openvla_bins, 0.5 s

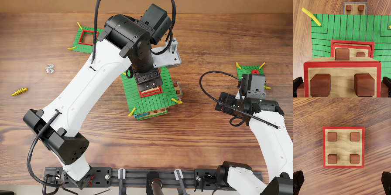R 320 36 792, 15 2 99, 93 34 -15, 85. L 5 -76 646, 17 18 97, 29 93 -22, 86. Camera 837, -1 -36 -93

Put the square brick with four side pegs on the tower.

128 128 128 128 128 128 229 129 138 139 126 129 131 121
